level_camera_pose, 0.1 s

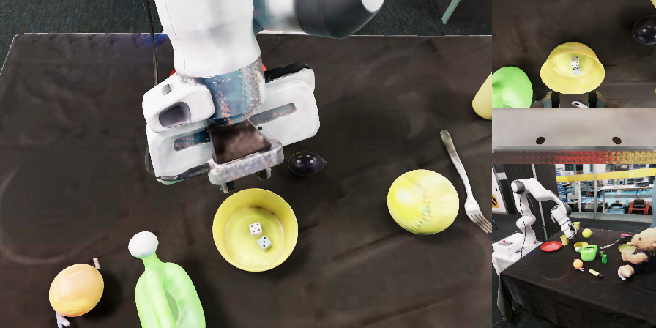R 0 409 190, 18 88 -45, 93 -1 36, 35. Camera 533, 0 89 45, 100 0 0
R500602298518588455593499536035

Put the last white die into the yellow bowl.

R501602299516589457594500534036
